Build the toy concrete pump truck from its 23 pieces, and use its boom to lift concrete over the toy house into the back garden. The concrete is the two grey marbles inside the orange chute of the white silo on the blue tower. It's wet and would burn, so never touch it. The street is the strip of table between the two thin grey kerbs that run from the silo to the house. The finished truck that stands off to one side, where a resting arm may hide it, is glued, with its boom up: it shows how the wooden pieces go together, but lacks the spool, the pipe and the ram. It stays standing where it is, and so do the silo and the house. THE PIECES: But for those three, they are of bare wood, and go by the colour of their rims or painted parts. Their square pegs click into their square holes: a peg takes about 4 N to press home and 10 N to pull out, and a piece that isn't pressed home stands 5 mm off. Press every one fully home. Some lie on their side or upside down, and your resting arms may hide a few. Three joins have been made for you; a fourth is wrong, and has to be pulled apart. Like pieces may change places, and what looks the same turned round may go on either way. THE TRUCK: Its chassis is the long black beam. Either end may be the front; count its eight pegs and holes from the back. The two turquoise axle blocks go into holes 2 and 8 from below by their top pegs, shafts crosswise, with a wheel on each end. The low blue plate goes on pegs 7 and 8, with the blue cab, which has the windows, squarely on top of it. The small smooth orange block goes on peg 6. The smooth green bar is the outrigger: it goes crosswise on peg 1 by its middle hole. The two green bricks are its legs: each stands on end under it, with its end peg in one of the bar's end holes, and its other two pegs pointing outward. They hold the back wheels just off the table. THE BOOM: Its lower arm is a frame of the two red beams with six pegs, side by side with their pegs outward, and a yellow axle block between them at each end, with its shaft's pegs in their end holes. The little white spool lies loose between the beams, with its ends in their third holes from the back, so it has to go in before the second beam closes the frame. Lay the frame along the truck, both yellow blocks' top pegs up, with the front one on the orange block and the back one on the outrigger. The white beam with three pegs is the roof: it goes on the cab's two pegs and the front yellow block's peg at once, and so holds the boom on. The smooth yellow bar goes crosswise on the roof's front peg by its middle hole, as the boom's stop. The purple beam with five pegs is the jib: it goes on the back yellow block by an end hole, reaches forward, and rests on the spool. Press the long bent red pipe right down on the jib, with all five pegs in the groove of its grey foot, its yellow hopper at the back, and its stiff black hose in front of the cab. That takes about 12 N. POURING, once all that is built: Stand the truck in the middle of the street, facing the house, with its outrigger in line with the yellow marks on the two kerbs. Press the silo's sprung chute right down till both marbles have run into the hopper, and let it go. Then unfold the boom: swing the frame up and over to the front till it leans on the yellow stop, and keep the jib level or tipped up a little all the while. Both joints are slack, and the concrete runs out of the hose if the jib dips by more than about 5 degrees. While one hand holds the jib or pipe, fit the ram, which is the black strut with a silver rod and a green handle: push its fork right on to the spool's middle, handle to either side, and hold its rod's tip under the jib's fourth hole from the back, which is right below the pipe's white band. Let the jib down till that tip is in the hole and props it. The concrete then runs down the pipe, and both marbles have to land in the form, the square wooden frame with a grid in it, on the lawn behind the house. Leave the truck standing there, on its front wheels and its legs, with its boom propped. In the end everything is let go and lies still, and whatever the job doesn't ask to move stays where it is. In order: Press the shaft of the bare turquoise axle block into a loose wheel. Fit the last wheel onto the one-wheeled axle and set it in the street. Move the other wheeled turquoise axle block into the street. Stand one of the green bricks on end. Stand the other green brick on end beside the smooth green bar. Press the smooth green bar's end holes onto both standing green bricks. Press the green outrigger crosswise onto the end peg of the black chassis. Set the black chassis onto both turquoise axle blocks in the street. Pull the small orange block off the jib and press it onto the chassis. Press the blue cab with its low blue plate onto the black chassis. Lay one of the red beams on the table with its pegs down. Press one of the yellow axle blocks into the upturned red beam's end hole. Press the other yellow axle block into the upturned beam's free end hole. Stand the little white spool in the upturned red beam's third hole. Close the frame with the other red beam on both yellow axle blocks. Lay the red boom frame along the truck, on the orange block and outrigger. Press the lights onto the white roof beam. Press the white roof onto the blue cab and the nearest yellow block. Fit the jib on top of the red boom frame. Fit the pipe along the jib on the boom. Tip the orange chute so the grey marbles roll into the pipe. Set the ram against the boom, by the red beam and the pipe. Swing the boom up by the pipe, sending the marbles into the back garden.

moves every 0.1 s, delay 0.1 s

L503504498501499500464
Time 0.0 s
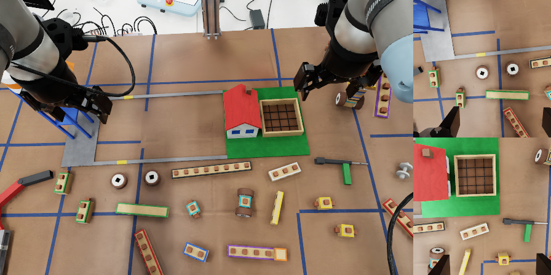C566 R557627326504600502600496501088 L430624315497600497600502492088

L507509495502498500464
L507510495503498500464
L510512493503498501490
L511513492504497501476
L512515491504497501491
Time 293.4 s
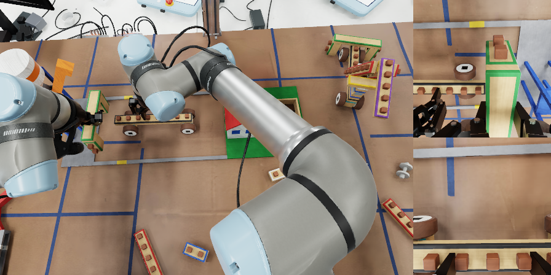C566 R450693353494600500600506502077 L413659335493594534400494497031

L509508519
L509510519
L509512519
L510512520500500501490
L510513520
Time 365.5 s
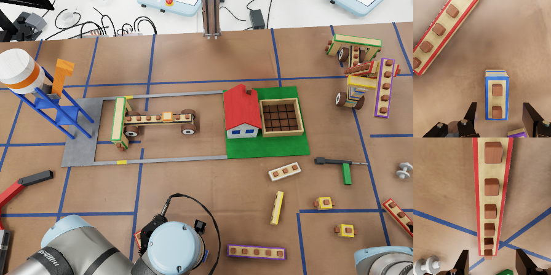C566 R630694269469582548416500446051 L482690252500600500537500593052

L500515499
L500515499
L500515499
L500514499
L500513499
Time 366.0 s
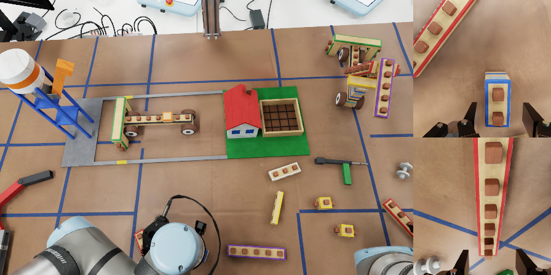C566 R630694269469582548416500446051 L482694252500600500537500593052

L500512499
L500511499
L500510499
L500508499
L500507499
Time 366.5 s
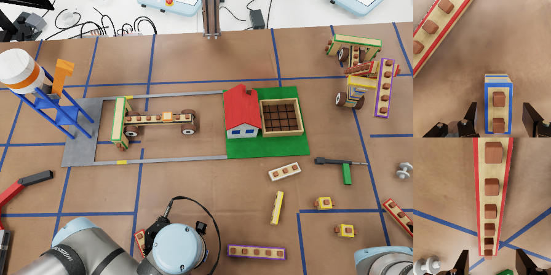C566 R630694269469582548416500446051 L482697252500600500537500593052

L500507499
L500507498
L499506498
L499506498
L499505499
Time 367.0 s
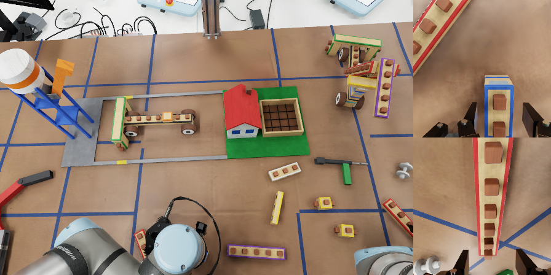C566 R630694269469582548416500446051 L482699252500600500537500593052

L500505499
L500505499
L500505499
L500505499
L500505499
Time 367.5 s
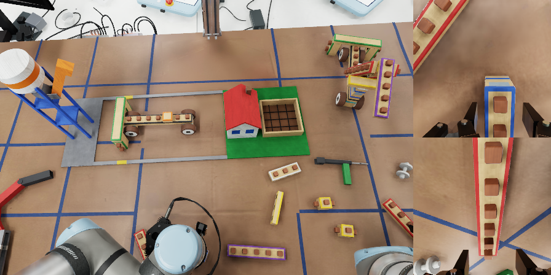C566 R630694269469582548416500446051 L482700252500600500537500593052

L500505499
L500505499
L500505499
L499504499
L499503499
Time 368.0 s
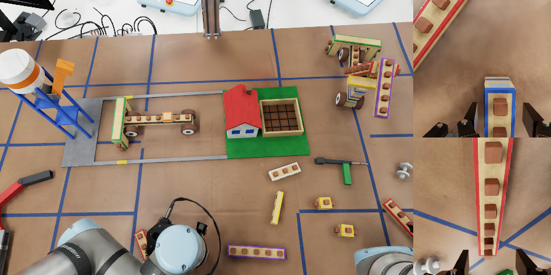C566 R630694269469582548416500446051 L482701252500600500537500593052

L499502499
L500502499
L500502499500500500460
L500501499500500500460
L500501499500500500460
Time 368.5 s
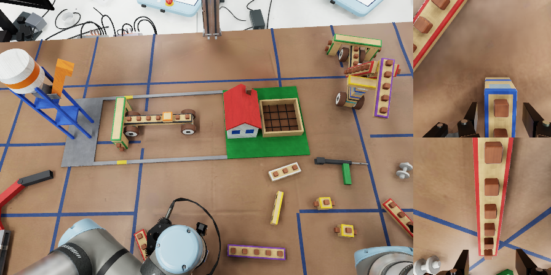C566 R630694269469582548416500446051 L482702252500600500537500593052

hold
L500500499500500500461
L500500499500500500468
L500500499500500500468
L500500499500500500468
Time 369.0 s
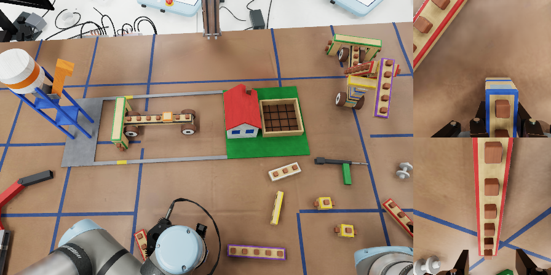C566 R630694269469582548416500446051 L482702252500600500537500593032

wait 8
L500495500
L500490500
L499481505500499500490
L500472512
L499474517501498500490
L498479521500497500490
L498484524
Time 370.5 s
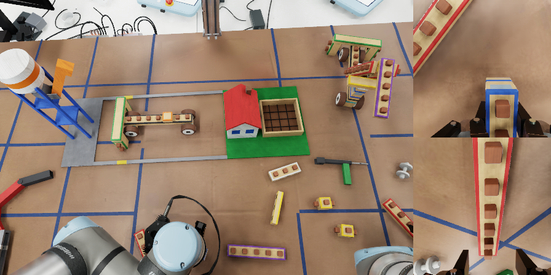C566 R630694269469582548416500446051 L481697254499600500536500593032

L497488525
L497490526501497500490
L497492525
L497494522
L497495522500497500490
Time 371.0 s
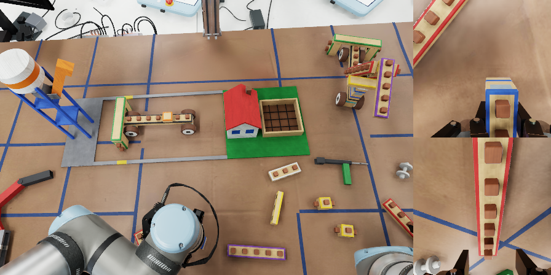C566 R630694269469582548416500446051 L481694260499600500533500594032

L497495523
L497495524
L497495525500497500490
L498495525
L497495526500497500490
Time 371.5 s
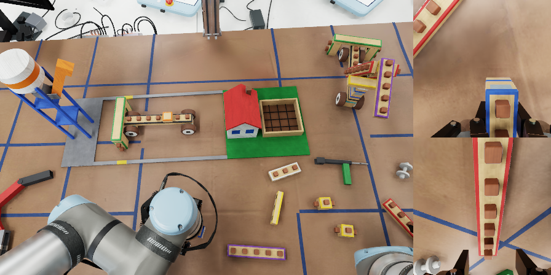C566 R630694269469582548416500446051 L480692267499600500531500595032

L497495526
L497496524500497500490
L497496524
L497496524501497500490
L497496524
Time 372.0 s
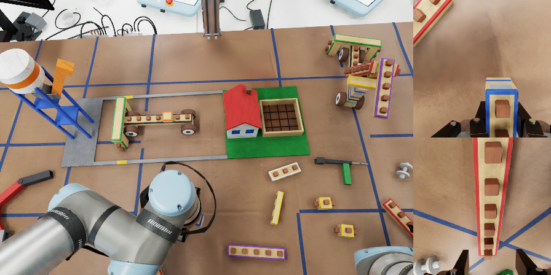C566 R630694269469582548416500446051 L479691274499600500528500596032

L497495525501497500490
L497495526
L497495526500497500490
L497495526
L497496524
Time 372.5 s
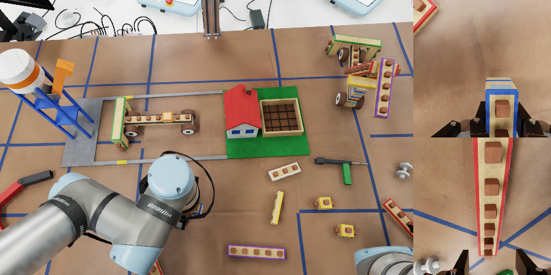C566 R630694269469582548416500446051 L478691281499600500526500597032

L497496524500497500490
L497496524
L497495524500497500490
L497495525500497500490
L497495525
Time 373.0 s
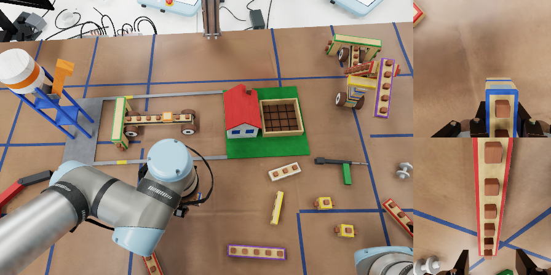C566 R630694269469582548416500446051 L478690288499600500523500597032

L497495526500497500490
L497495526
L497496524500497501490
L497496524
L497496524500497501490
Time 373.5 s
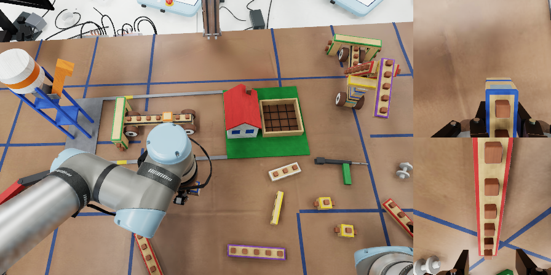C566 R630694269469582548416500446051 L477689295499600500521500598032

L496495524
L496495525501497500490
L496495525501497500490
L496495526501497500490
L496495526
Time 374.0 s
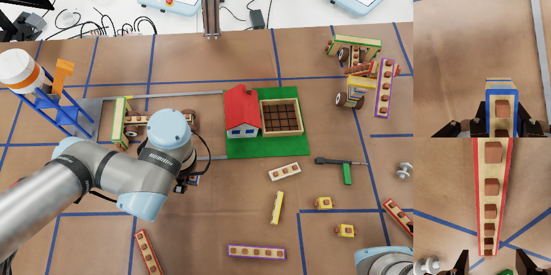C566 R630694269469582548416500446051 L476688302498600500518500598032

L497496524500497500490
L497496524
L497496524500497500490
L497495524
L496495525500497500490
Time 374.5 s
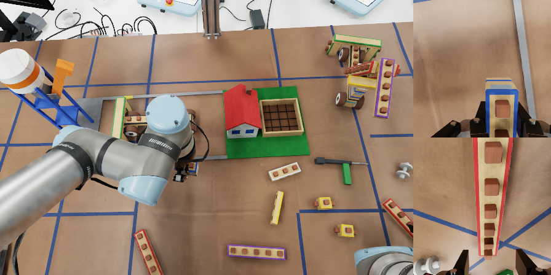C566 R630694269469582548416500446051 L476687309498600500515500599032

L496495525
L496495526500497500490
L496495526500497500490
L497496523
L497496523500497500490
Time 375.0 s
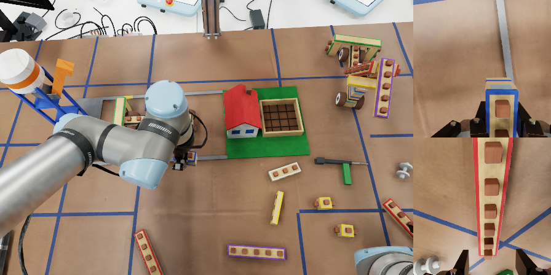C566 R630694269469582548416500446051 L475686316498600500513500599032

L497496524
L497495524500497500490
L497495525500497501490
L496495525501497501490
L496495526501497501490
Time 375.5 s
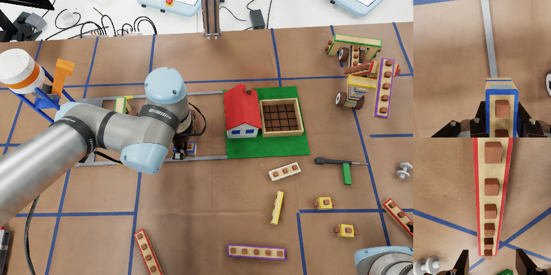C566 R630694269469582548416500446051 L474685323498600500510500599032

L496495526501497500490
L496496524
L496496524500497500490
L497495524
L497495524500497500490
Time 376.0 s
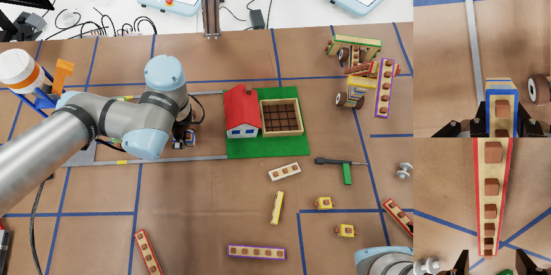C566 R630694269469582548416500446051 L473684330497600500507500600032

L497495525
L496495525500497500490
L496495526500497500490
L496495525500497500490
L497496523
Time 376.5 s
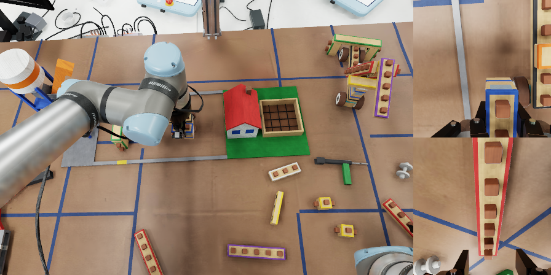C566 R630694269469582548416500446051 L473683337497600500505500600032

L497496522500497500490
L497496521
L497496520
L497496518500498500490
L497496517
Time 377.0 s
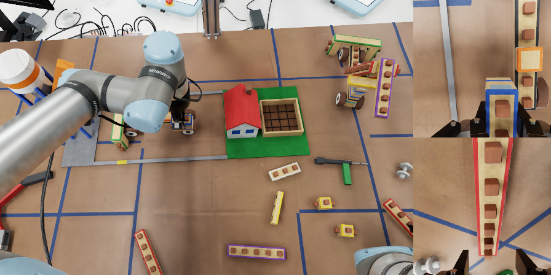C566 R630694269469582548416500446051 L472682344497600500502500600032

L497497515
L498497514500498500490
L498497512
L498497511
L498497510
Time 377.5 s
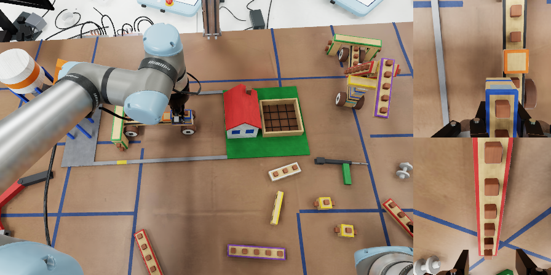C566 R630694269469582548416500446051 L472682348497600500501500600032

L498497510
L498497509501499501490
L499498508
L499498507
L499498506
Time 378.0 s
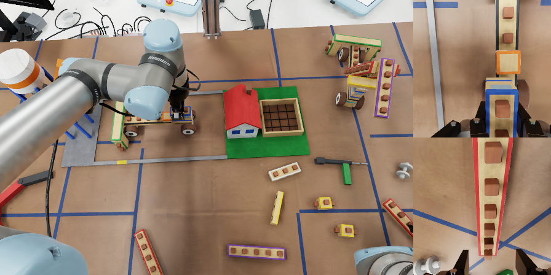C566 R630694269469582548416500446051 L471681350497600500500500600032

L499498506500499500490
L499498506
L499498505
L499498505
L499498505
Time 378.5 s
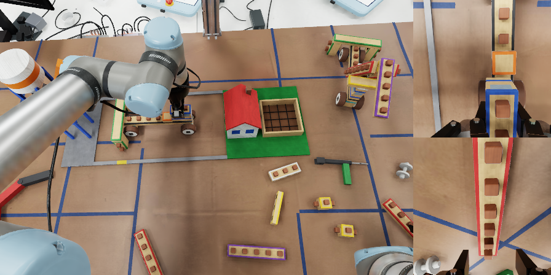C566 R630694269469582548416500446051 L471681352497600500499500600032

L499498505
L499498506
L499498506
L499497506
L499497505500499500490
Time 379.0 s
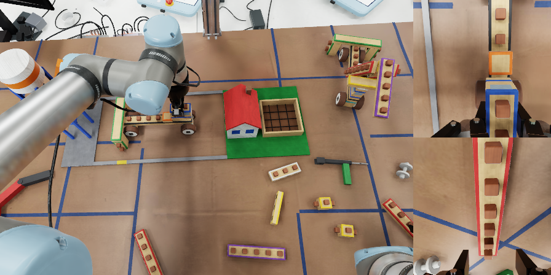C566 R630694269469582548416500446051 L471681353497600500499500600032

L499498504
L499498503
L499498502
L499498502
L499499502
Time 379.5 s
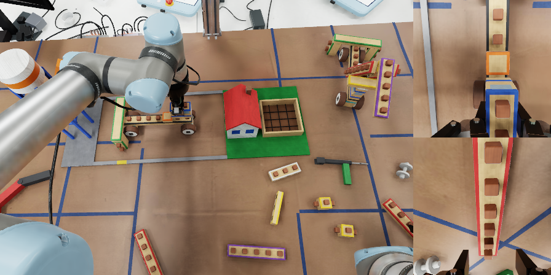C566 R630694269469582548416500446051 L471681354497600500498500600032

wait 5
L501501499
L501501498
L501502498
L501503498
L501503497
